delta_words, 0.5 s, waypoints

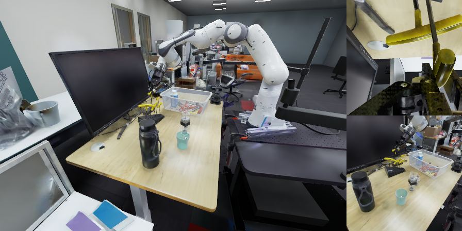R -152 309 912, -32 66 -68, 90 0 -43, 15. Camera 531, 0 47 88, 100 0 0

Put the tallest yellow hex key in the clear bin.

R right 4 up 57 away 2 tipaway 1 close 15
